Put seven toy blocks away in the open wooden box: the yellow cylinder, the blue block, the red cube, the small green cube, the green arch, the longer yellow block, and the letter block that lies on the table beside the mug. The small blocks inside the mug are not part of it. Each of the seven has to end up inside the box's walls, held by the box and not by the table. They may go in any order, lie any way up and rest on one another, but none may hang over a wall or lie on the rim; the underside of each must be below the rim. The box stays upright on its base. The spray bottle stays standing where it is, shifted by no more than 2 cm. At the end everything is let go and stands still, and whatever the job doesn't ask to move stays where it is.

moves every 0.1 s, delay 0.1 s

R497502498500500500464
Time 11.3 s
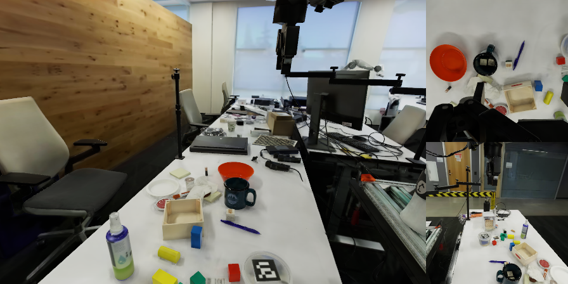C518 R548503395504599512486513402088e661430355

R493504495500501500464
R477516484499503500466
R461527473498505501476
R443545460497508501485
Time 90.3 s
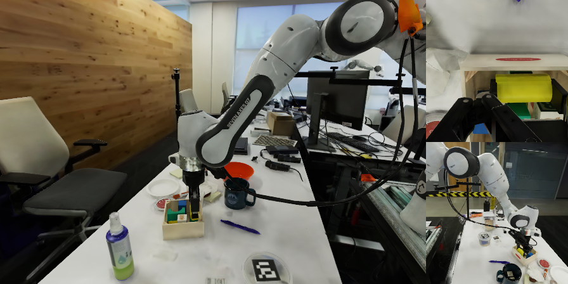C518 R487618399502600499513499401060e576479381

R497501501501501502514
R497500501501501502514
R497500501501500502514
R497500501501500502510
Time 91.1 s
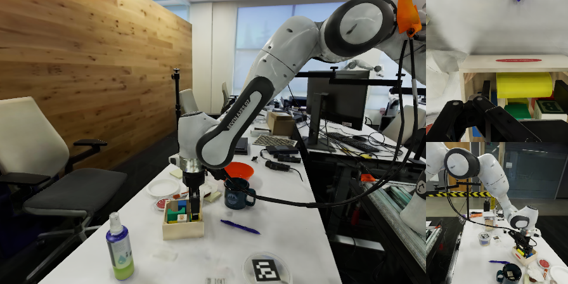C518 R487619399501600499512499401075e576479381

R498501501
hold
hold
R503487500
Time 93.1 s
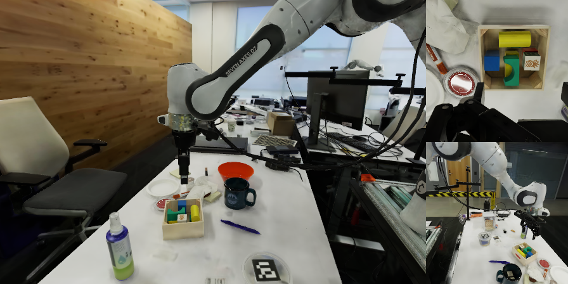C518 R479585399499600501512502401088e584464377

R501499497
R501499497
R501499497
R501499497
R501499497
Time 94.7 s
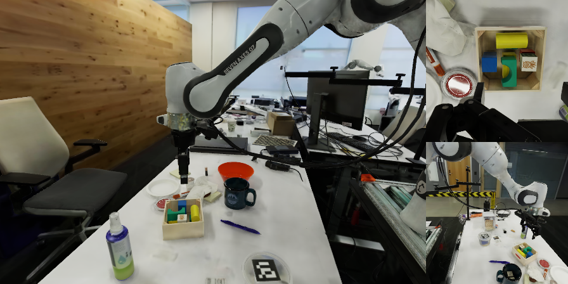C518 R479585398501600500512500401088e584464378

hold
hold
hold
hold
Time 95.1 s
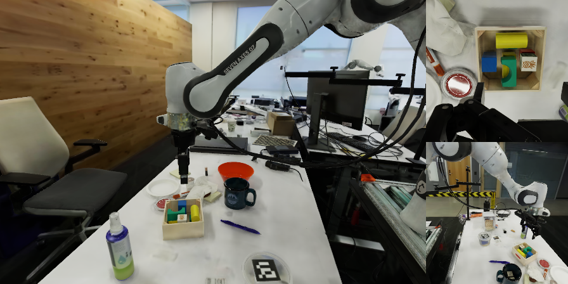C518 R479585398501600500512500401088e584464378

done
